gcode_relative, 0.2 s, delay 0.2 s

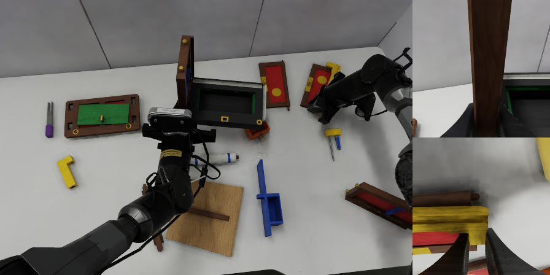R 512 -320 24, 17 29 -94, -86 51 0, 14. L 463 23 172, 94 -15 -31, -17 -98 -3, 16. Camera 156 6 760, 37 -4 -93, -9 -100 1

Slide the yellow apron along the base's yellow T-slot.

T1 G91 G1 X3.5 Y0.6 Z12.2 A-2.2 B-3.6 C2.9 S0.0
T2 G91 G1 X0.0 Y0.0 Z0.0 A0.0 B0.0 C0.0 S0.0
